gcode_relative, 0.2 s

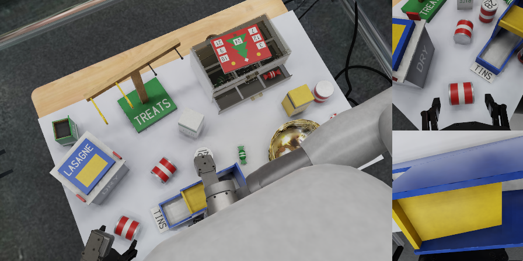R 136 -15 42, -7 10 -99, -19 -98 -9, 68. L 202 191 98, 46 -54 -71, -76 -65 0, 72. Camera 123 31 1012, 24 -12 -96, -44 -90 0

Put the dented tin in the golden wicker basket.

T1 G91 G1 X-0.3 Y0.5 Z0.5 A0.0 B0.0 C0.0 S68.2
